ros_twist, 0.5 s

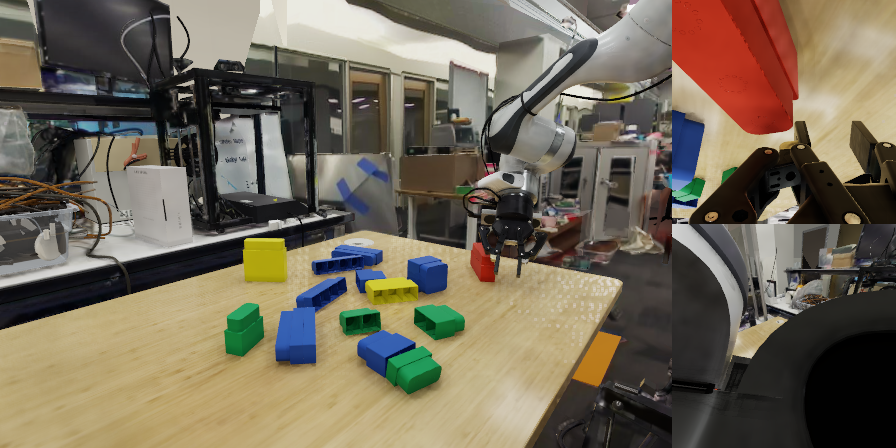R 508 -239 47, -27 55 -79, -89 -46 -1, 37. Camera 106 499 316, 79 -58 -21, -59 -81 -1

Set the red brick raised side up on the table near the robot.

twist: {linear: {x: 0.060, y: -0.033, z: 0.045}, angular: {x: -0.49, y: -0.32, z: 0.18}}
gripper: {position: 0.069}
